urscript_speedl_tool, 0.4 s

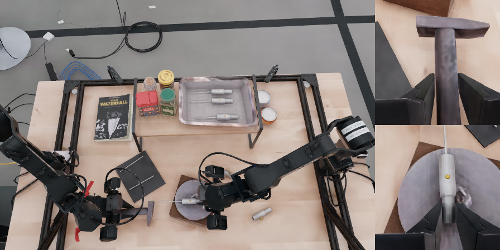R 43 968 182, -58 81 0, -1 -1 100, 12. L -185 1003 153, 73 69 -3, 5 -9 -99, 22. Camera 1046, 0 91 42, 100 0 0

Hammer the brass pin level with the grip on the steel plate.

speedl(in_tool([0.025, 0.000, -0.033, 0.00, 0.00, 0.00]), a=5) # right
rq_move(255) # right
speedl(in_tool([-0.044, 0.007, 0.044, 0.05, -0.12, 0.18]), a=5) # left
rq_move(255) # left
